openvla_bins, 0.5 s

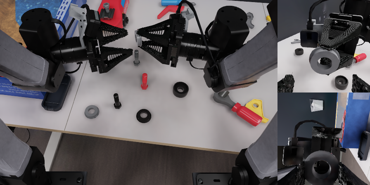R 10 -127 531, -98 -18 12, 1 53 85, 39. L -33 -119 536, 98 -18 13, 22 80 -56, 68. Camera 555, -1 -53 -85

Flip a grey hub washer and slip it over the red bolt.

128 127 127 129 129 128 0 128 128 128 128 129 128 186
